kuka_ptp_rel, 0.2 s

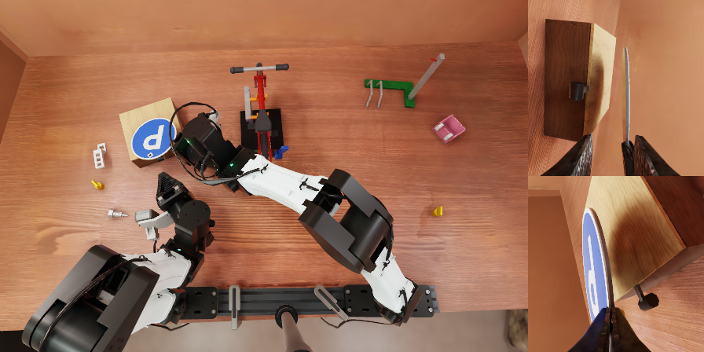R joints 52 129 90 10 -8 86, 369 254 120, 43 77 -48, -24 -41 -88, 4. L joints -26 86 3 62 -57 -111, 281 271 112, 82 54 -18, 13 14 98, 28. Camera 60 23 786, 32 2 -95, -1 -100 -2

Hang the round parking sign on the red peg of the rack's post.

R: PTP_REL {A1 0.00, A2 -0.05, A3 0.05, A4 0.00, A5 -0.04, A6 -0.01}
R: GRIP(0.0)
L: PTP_REL {A1 3.36, A2 3.97, A3 0.91, A4 5.10, A5 3.24, A6 2.19}
L: GRIP(27.9)
